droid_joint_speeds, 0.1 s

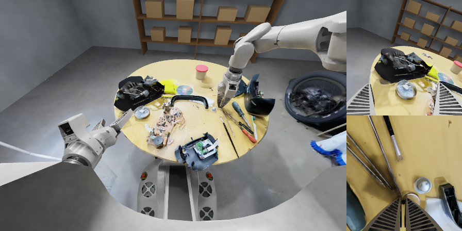R joints 21 -34 -118 -53 -17 54 50, 434 -267 14, 2 0 -100, 23 97 0, 7. L joints 142 -17 -9 -168 -18 32 -10, 213 252 175, 93 -1 -38, 12 -94 33, 119. Base. Head 0 50. Camera -115 23 572, 64 0 -76, 0 -100 0

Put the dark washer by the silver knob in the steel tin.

[0.13, -0.08, 0.00, -0.16, 0.16, 0.00, 0.18, 0.96, 0.00, 0.00, 0.00, 0.00, 0.00, 0.00, 0.00, 0.01, 0.000, 0.000, 0.00, 0.00, 0.00]
